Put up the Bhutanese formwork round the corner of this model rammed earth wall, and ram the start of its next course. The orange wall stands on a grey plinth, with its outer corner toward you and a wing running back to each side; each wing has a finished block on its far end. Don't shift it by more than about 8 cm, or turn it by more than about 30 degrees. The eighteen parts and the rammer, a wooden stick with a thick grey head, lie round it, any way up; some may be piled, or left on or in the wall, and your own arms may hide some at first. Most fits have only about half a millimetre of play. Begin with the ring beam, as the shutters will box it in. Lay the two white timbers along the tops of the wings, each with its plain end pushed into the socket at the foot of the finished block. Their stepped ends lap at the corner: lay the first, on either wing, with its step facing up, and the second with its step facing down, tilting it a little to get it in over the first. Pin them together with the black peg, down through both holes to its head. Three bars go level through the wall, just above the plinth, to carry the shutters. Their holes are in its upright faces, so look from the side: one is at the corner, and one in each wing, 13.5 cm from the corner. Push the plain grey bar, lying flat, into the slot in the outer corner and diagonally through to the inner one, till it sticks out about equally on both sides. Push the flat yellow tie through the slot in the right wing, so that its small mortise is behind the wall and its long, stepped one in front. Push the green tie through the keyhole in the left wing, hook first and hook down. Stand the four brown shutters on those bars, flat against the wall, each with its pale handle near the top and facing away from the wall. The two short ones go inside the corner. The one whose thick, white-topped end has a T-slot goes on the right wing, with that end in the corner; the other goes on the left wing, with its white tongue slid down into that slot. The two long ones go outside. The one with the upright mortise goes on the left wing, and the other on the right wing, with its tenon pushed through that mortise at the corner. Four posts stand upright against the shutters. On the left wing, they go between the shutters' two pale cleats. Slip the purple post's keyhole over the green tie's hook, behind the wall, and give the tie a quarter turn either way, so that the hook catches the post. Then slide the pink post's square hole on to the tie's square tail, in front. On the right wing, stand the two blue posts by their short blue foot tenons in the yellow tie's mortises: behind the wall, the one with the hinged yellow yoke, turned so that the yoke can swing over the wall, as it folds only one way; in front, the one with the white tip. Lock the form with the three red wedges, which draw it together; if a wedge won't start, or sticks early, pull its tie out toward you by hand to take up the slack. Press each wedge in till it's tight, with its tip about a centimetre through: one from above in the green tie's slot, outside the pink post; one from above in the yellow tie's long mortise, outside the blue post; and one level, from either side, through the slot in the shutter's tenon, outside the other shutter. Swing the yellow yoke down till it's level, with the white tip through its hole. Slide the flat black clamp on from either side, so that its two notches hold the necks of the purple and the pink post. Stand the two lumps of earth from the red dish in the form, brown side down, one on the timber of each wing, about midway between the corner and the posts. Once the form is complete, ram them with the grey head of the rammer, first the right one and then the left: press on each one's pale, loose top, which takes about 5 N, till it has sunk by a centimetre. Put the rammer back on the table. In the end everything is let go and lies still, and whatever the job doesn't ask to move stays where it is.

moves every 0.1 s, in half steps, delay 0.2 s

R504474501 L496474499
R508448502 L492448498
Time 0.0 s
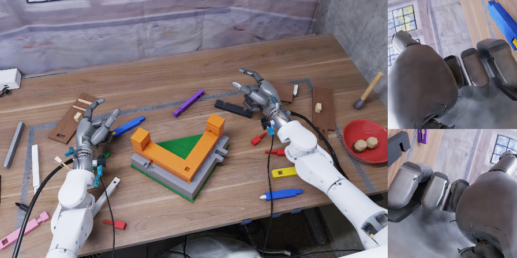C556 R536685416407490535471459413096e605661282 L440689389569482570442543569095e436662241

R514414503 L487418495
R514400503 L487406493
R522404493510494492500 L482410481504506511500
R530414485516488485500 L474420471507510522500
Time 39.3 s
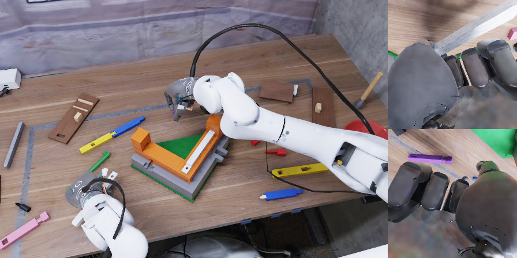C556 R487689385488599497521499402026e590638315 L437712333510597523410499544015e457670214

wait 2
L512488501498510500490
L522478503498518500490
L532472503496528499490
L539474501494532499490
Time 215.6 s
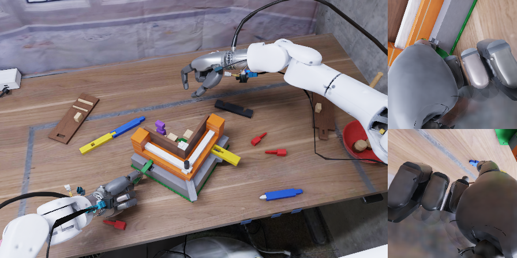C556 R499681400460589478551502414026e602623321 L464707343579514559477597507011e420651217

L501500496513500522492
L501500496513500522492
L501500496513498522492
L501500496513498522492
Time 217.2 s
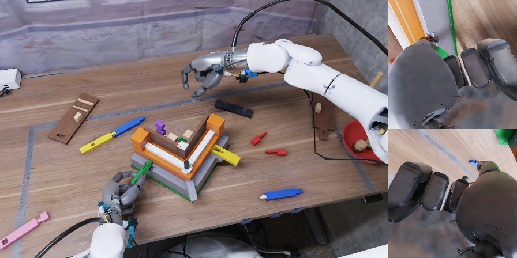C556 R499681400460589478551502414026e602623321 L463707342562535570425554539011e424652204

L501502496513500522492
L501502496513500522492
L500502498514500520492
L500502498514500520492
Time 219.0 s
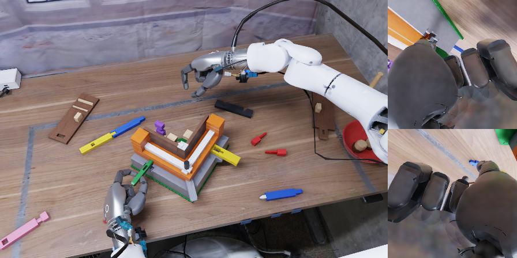C556 R499681400460589478551502414026e602623321 L463707341545538581412504547011e434658202

L500500500500500500509e512504493
Le512504493
L501506496
L503506497
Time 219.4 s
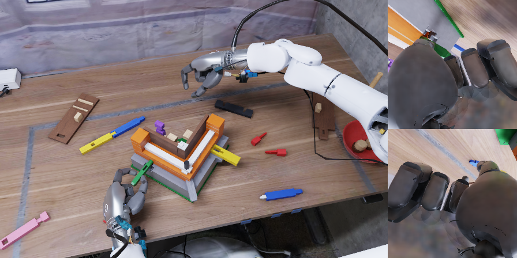C556 R499681400460589478551502414026e602623321 L463706341545538581412504547017e434658201

L502504499
L503504495498500500516
L502504492498500500516
L496492489500500500507
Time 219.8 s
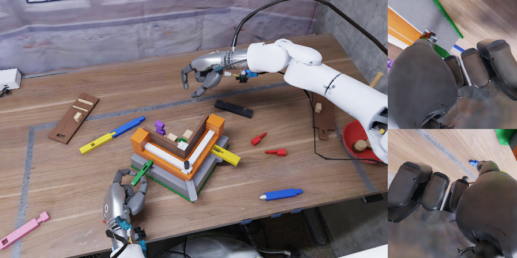C556 R499681400460589478551502414026e602623321 L463707341545538581412504547020e435658201

L491482486e506494473
L487474478e506488464
L484472472
L484472472
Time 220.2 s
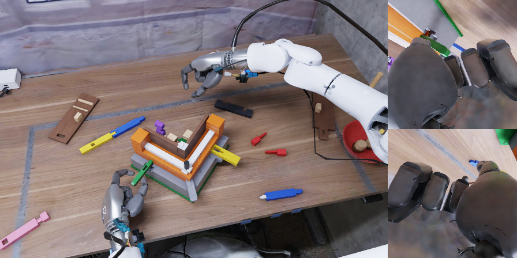C556 R499681400460589478551502414026e602623321 L462704339545539581412504547030e435657198

L486470472
L492482482
L497494493e507498487
Le510502492
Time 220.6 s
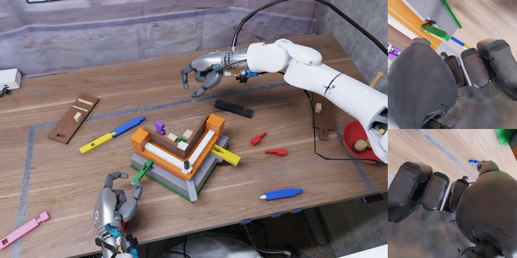C556 R499681400460589478551502414026e602623321 L459699334545538581412504547030e433653192

hold
hold
hold
L492492508505504505500
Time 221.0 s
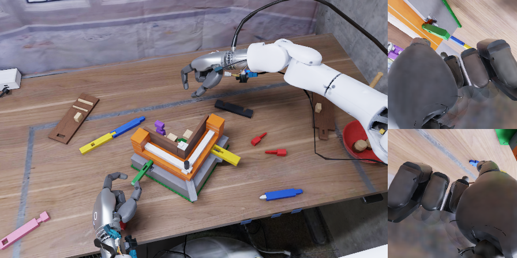C556 R499681400460589478551502414026e602623321 L459699334545539581412504547030e434653191

L486484517512510511500
L477484528516516518506
L473486535517518523506
L470488540518520527500
L470488542518522529500
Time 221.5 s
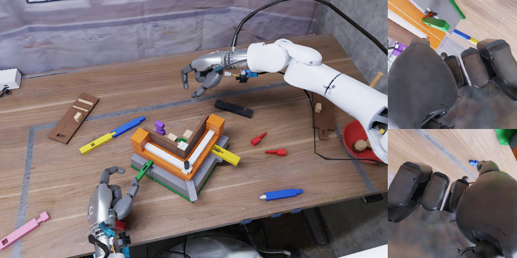C556 R499681400460589478551502414026e602623321 L457696337548536580416493554033e430652194

L467492544515522530500
L467490546514522530500
L467490546513520532500
L467488546513520534500
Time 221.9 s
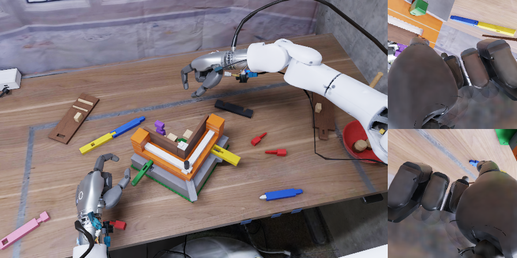C556 R499681400460589478551502414026e602623321 L452694344553537576429471564034e424651203

L467488546509520533500
L466488548509520533500
L466486548506518534500
L466488548504516536500
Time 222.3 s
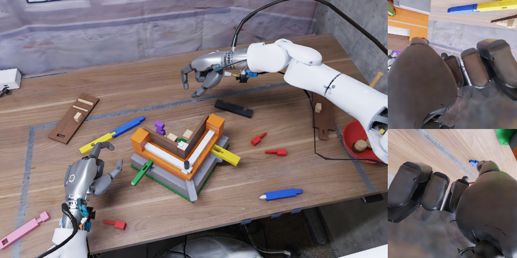C556 R499681400460589478551502414026e602623321 L447694352555544571448452571034e418649214

L467484546504516536500
L467486546504516536500
L467486546502514537500
L466484548500512537500
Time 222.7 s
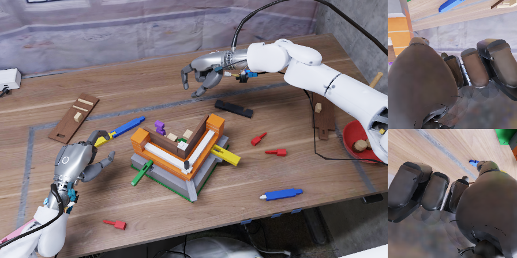C556 R499681400460589478551502414026e602623321 L441693359551556565471440574034e414645223

L469482546500512537500
L469484544497510538500
L469486544495508538500
L469484544495508538500
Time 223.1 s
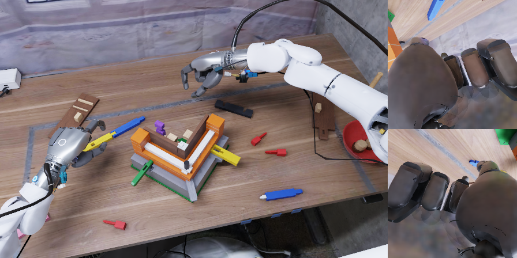C556 R499681400460589478551502414026e602623321 L435693367540570560495437577034e410640232

L471484545495506538500
L471484545493504537500
L475486544493504537500
L475484544493504537500
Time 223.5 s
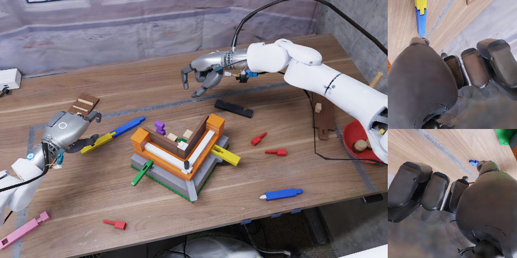C556 R499681400460589478551502414026e602623321 L429693374522582554515443581034e408636238

L475486544492500535500
L479486546492500535500
L483488545492500535500
L483488545489498537500
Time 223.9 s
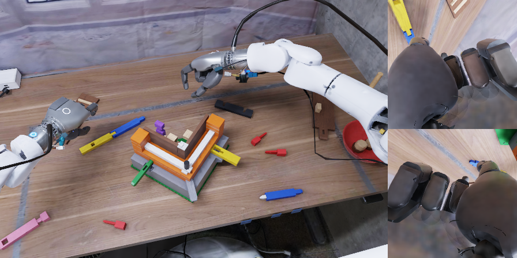C556 R499681400460589478551502414026e602623321 L423693381499588547530456584034e407632245

L481490545490496535500
L483490545490496535500
L481496545488494534500
L481498545488494532500
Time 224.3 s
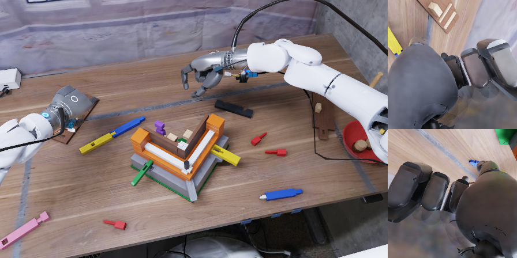C556 R499681400460589478551502414026e602623321 L417694389474589538537473589034e408630253

L495494532496498518500
L496498526497498514500
L485508521494494517500
L489510522492494515500
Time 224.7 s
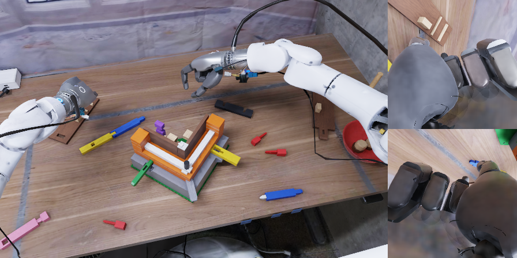C556 R499681400460589478551502414026e602623321 L413695395457585531538486592034e412629262

L498502518496498509500
L497502512499500506500
L496506509499500504500
L494510509499498504500
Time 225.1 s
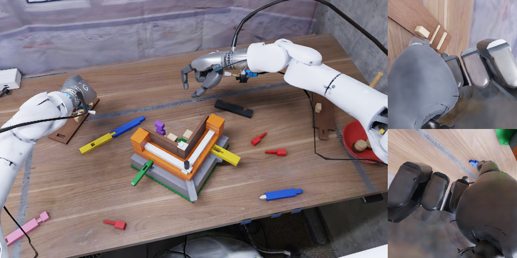C556 R499681400460589478551502414026e602623321 L410697398448581526536492593034e415629267

L496510509499498506500
L496510509
L496508507497500503500
L497502505
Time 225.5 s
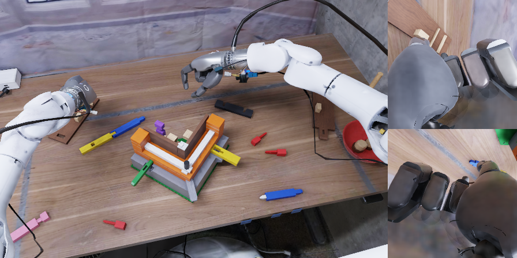C556 R499681400460589478551502414026e602623321 L409699399445580525535494594034e416629269

L501498504
hold
hold
hold
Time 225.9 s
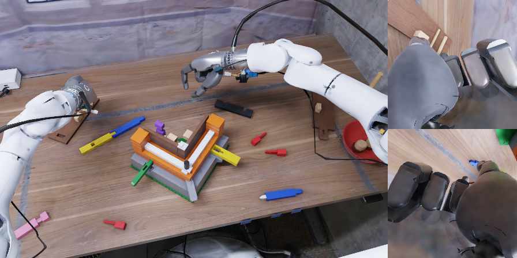C556 R499681400460589478551502414026e602623321 L409699400445580524535496594034e418629271

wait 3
L491524504
L482548508
L478564507
L477564509
L482550508
L486538507
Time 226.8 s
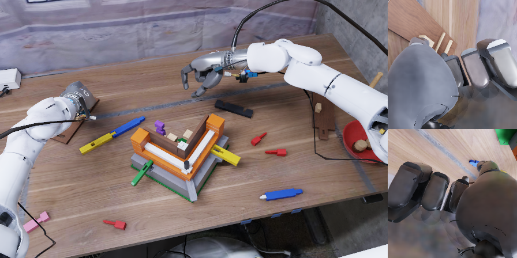C556 R499681400460589478551502414026e602623321 L405709402444579525535496593034e421630274

L490530508
L490528506
L495516505500498500490
L499506504502498500490
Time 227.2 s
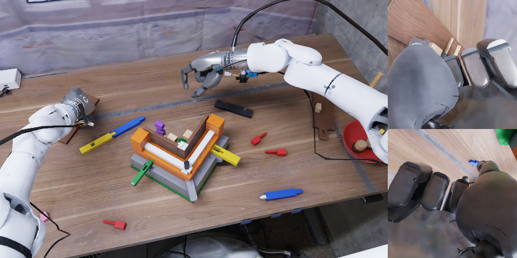C556 R499681400460589478551502414026e602623321 L402717403444580524535496594034e426631279

L501500504502500500470
L500502498500500500475
L501480496500500500479
L503458497500500500479
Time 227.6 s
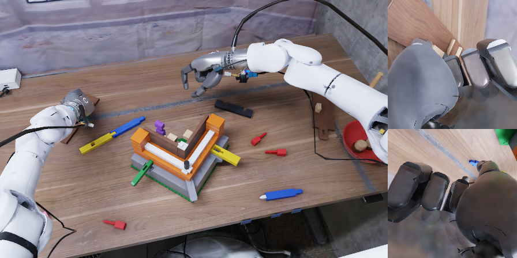C556 R499681400460589478551502414026e602623321 L401718404444579524534495594025e427631280

L498442501502502499479
L497438503
L496460501
L497478505
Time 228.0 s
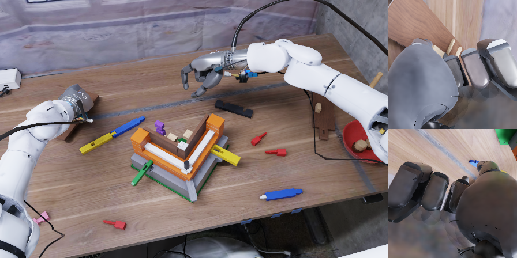C556 R499681400460589478551502414026e602623321 L402711403444580524535496594025e423629277

L500494502
L500496502
L500496502
L500496502
L500496502
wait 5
L506476493503502495490
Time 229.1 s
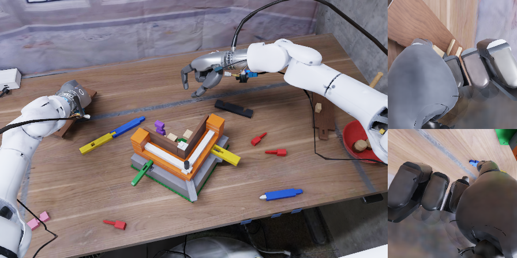C556 R499681400460589478551502414026e602623321 L402707403444579525535495594025e420628275

L514450485507504489490
L517440469512506482490
L524446458516506475490
L526458449517506471490
L527464445517506471490
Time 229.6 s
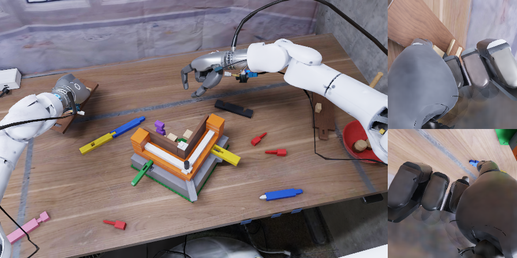C556 R499681400460589478551502414026e602623321 L406696400455583533537484592025e414628267

L530468443516504469490
L532472444516502467490
L534478444514500466490
L534484442512500468490
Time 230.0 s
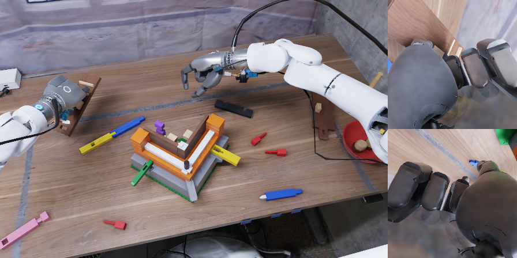C556 R499681400460589478551502414026e602623321 L414686392476586546534463587025e407628252

L536486443512498468490
L537486445510496465490
L540492444508494465490
L539494446508494465490
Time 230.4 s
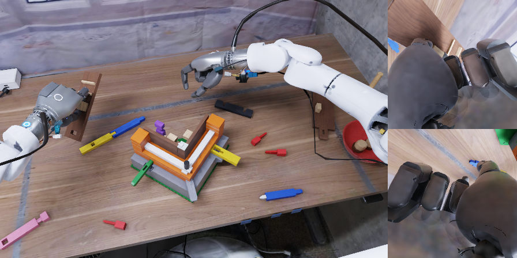C556 R499681400460589478551502414026e602623321 L421678383497583555521446582025e404629238

L542496444506492464490
L544498445506490464490
L548500445504490466490
L548504443502488466490
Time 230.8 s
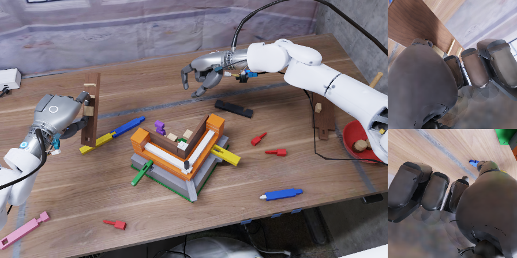C556 R499681400460589478551502414026e602623321 L429673374515577562501437578025e404629227

L550502446500486465490e520530439
L552502446500486465490e529538439
L552504446498484463490
L552506446497484462490
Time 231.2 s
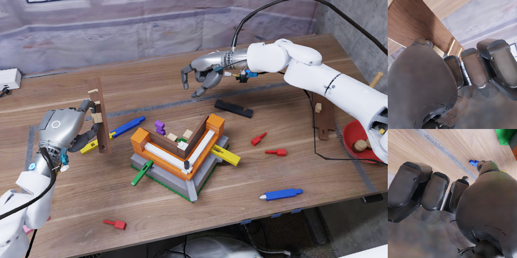C556 R499681400460589478551502414026e602623321 L437670365526570567478437575025e406631217

L555506447496482464490
L555506449496480466490
L557506450494480464490
L557506452492480465490
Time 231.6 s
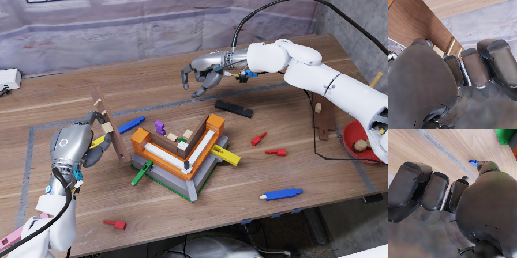C556 R499681400460589478551502414026e602623321 L446670356534563570454446571025e412638207

L558512452489480467490
L562514453488480464490
L566518456485480466490
L567520458485480468490
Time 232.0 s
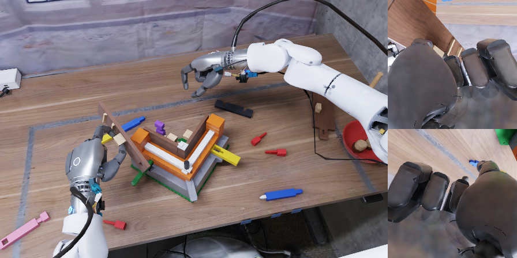C556 R499681400460589478551502414026e602623321 L455671347536559572433463564025e421647200

L570524463485480470490
L569526469486480470490
L551516483492488480490
L543520494493494486490
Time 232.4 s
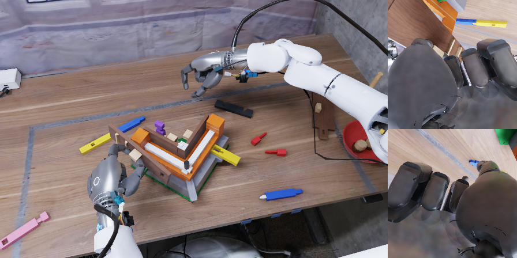C556 R499681400460589478551502414026e602623321 L466677339537560571418485555024e434656197

L533524500493494488490
L533528500493494488490
L527524500494494492490
L518514500497496495490
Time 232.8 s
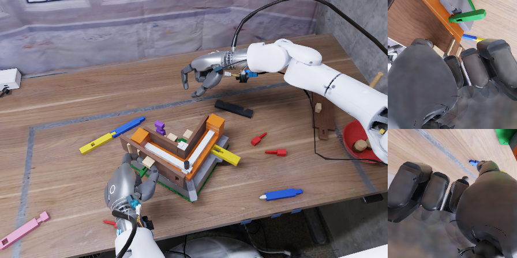C556 R499681400460589478551502414026e602623321 L473682337539560569414497551024e444662199

L516510504
L511514507
L511516507499500498490
L511514507e523508499
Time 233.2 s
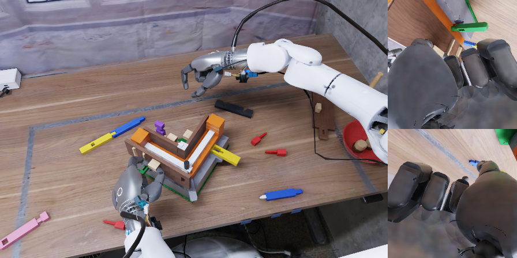C556 R499681400460589478551502414026e602623321 L476685337539561569413501549024e448664200

L511512507e525506500
L512516503
L508516502499498498490
L506510501
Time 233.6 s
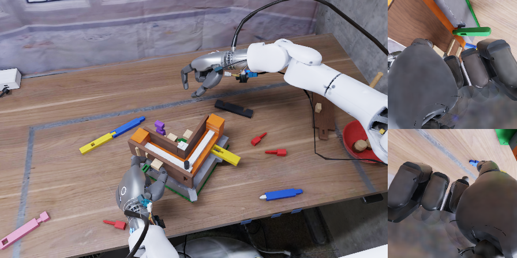C556 R499681400460589478551502414026e602623321 L478687338539561569413502549024e451665200

L506504499
L504500499
L504500499
L504500499
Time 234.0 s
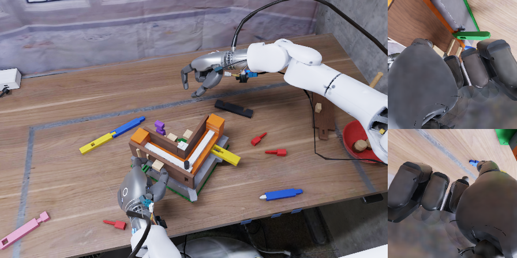C556 R499681400460589478551502414026e602623321 L478689339539561569412503548024e453665200

L504500499
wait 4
L503504505500500502490
L506508508
L506504508
L504504509
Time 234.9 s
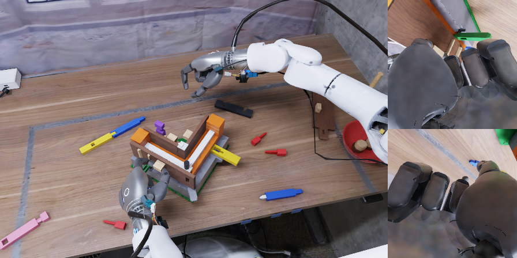C556 R499681400460589478551502414026e602623321 L479690339539561569412502548024e453666200

L504508509
L502508509
L501502504
hold
